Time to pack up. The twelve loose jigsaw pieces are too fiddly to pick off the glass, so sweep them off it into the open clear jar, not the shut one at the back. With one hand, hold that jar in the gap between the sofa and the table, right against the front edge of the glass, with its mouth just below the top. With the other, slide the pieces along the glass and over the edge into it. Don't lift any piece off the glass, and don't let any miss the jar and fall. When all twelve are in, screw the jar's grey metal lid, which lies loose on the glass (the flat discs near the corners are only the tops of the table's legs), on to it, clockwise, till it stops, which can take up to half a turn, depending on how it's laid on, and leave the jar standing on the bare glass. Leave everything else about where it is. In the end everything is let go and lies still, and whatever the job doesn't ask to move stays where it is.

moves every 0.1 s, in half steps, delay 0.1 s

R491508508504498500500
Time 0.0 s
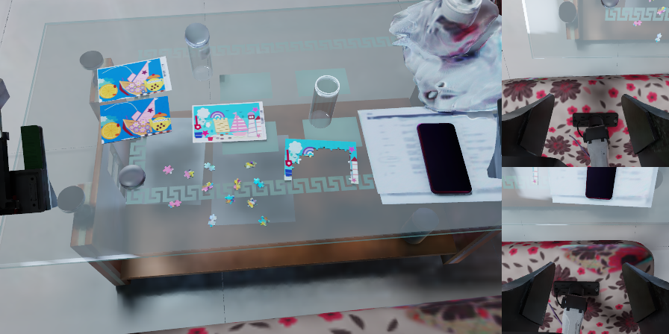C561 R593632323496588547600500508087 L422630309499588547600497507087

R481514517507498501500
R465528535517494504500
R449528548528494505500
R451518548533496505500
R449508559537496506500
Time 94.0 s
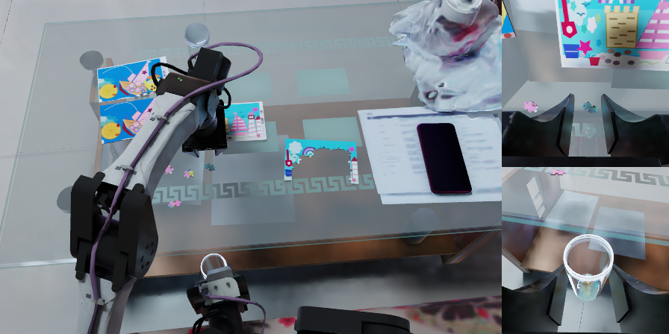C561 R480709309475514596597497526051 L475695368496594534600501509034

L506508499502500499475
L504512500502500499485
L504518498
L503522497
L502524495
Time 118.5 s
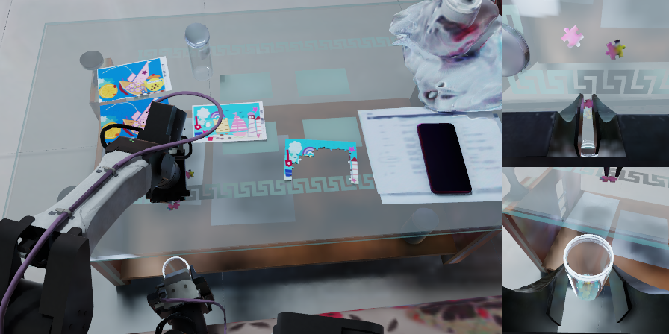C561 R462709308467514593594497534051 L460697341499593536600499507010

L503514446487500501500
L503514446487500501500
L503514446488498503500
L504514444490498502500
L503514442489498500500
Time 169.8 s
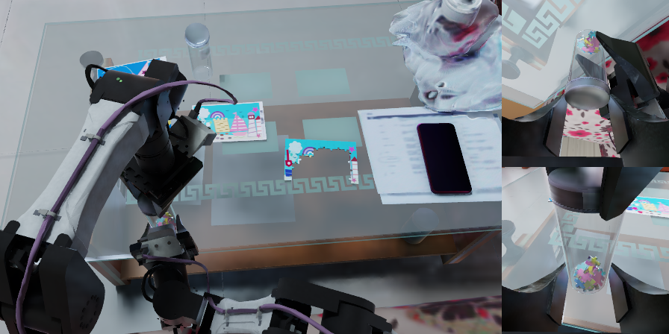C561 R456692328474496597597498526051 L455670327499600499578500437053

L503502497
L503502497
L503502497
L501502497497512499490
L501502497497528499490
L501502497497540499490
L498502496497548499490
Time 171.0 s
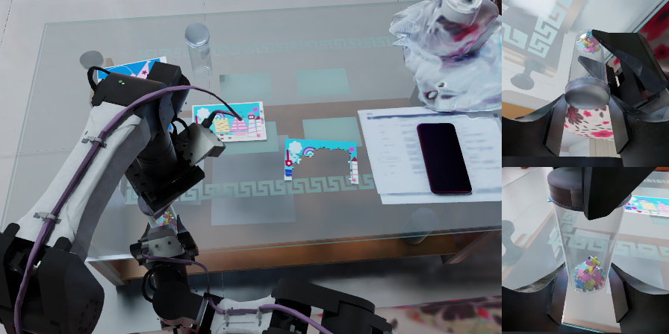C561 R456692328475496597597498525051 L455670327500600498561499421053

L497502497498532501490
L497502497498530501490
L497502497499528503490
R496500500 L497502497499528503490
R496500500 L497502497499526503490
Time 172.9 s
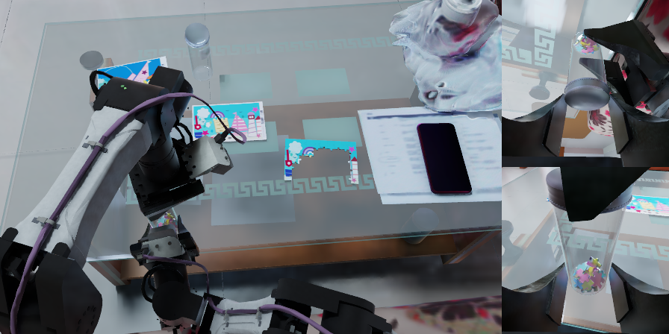C561 R457692328476496597597498524051 L456670327501600497538497408053

L494500502502530504490
L494500502502528506490
L494500502502526506490
L494500502502526506490
L494500502502524504490
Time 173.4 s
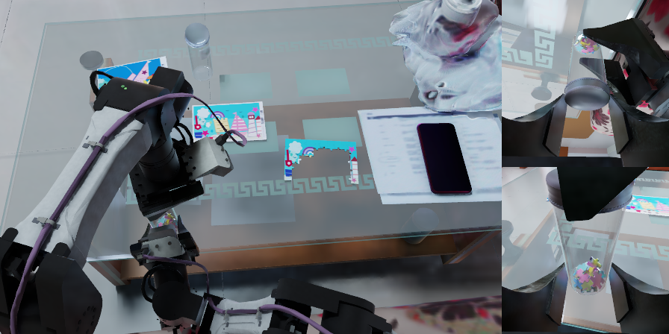C561 R457692328476496597597498524051 L456670327501600497535496407053

L496500502502524504490
L496500502502524504490
L494500502502524504490
R498496501500498500533 L496500502502524504490
R498492501500498500533 L498500501502522506490
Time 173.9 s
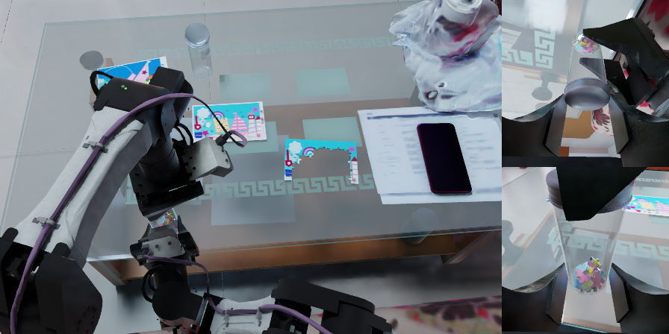C561 R456692328475496597597498525052 L456670327501600497534496406053

R498490501500498500529 L497502499502520506490
R503476501 L497502499503508503490
R505476502
R505476502502504504500
R508474494500506504500 L498502501503500501526
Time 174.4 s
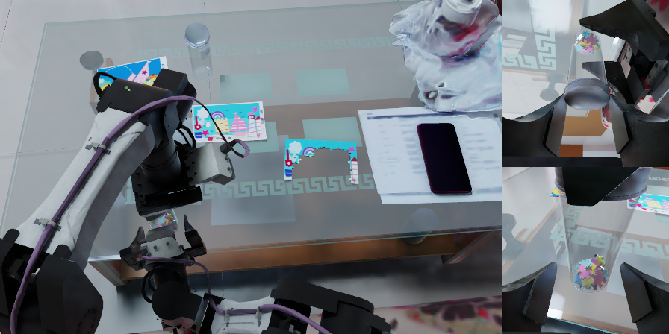C561 R455694328472497596596496528083 L455670327499600496524497403053

R510472489497506503500 L498502501503498501526
R516468476494506502500 L498502501503498501524
R519460459491506500500 L500494504506498499500
R521454447490506498500 L501488506507496501500
R519448439489506500500 L500486504506496499500
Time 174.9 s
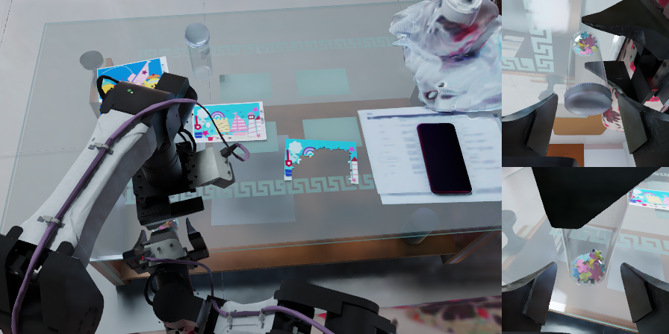C561 R457695325471500596596497529083 L455672326499600495524495403078

R522444440490510502500 L499478503506498499500
R524440444489512505500 L501472502504498500500
R523438457492514508500 L499456503504498500500
R523440468495514509500 L498438501506496499500
R519438483499514513500 L487432495506488499500
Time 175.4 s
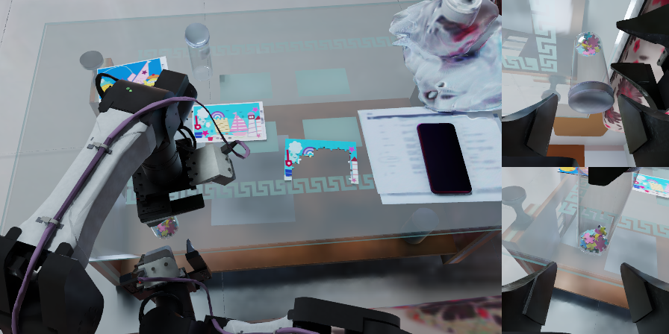C561 R458695314468511594594490533083 L456670328500600498524498403078

R514424498502516521500 L473438483503480501500
R512422502503516523500 L459442476504470500500
R512422502503516523500 L450442476509462500500
R512422502505516522500 L453444477511466500500
R510422502505516522500 L459442476513468499500
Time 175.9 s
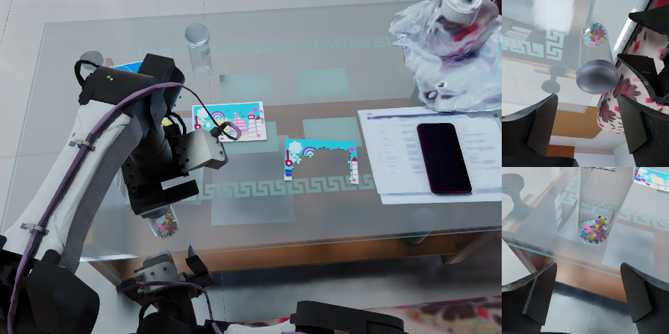C561 R459696312469514594594488533083 L453664328501600502534501406078

R508424503505514522500 L464448477513472499500
R506434504504512520500 L464454478510474498500
R504454505504508514500 L467460479508476499500
R502480504501504508500 L470466480506478499500
L474468481506480499500
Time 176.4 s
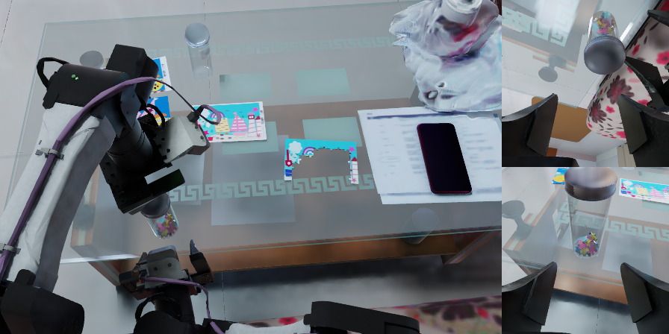C561 R461687313474509596596496526083 L448658328502600508546506412078

R496500500 L474466481507480501500
R496500500 L472466482509480500500
R496500500 L477468482507484501500
R496500500 L479472483505488502500
R496500500 L483478486503490503500
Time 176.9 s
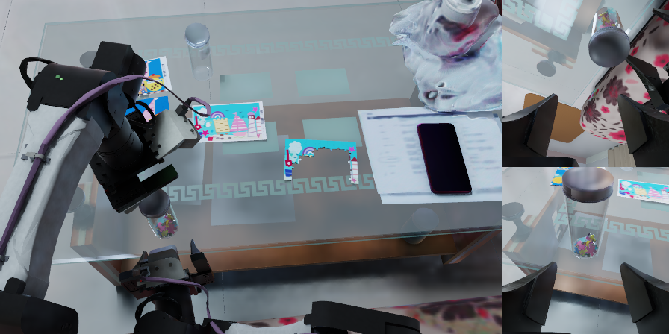C561 R461686313475509596597496526083 L446656327503599511553508415078

R496502500 L483480486503492503500
R496502500 L485480485503492503500
R496504500 L483480486503492503500
R497504499 L485482487503494503500
R497504499 L488488488
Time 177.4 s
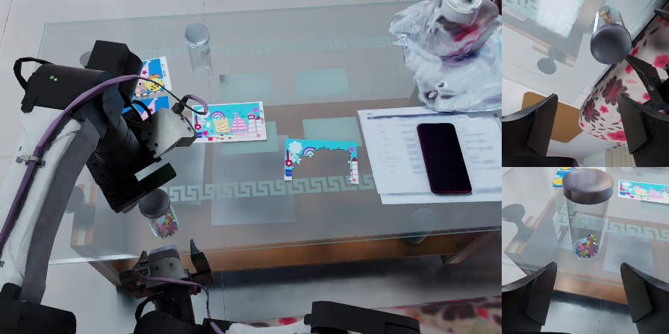C561 R461686313475509596597497526083 L445655326502599513555510417078

R497504499 L494496492
R497504499 L498502494
R497504499 L499504498
R497504499 L500504500
R497504499
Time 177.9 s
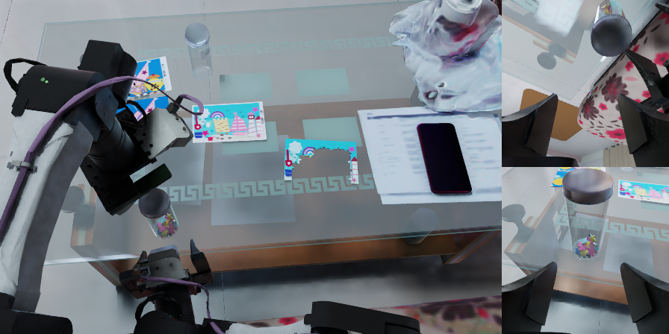C561 R461686313475509596597497526083 L444653325501599514556511418078

R497504499
R497504499
R497504499
hold
hold
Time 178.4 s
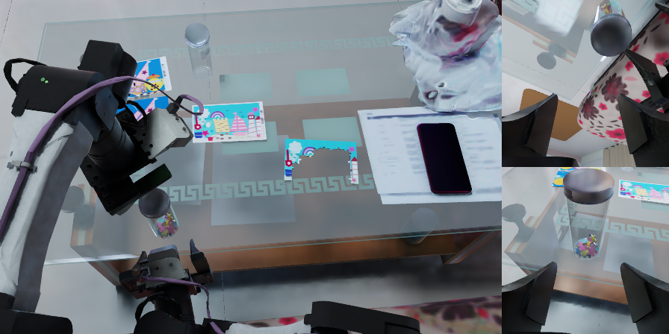C561 R461686313474509596597497526083 L444653325501599513556511418078

hold
hold
hold
hold
hold
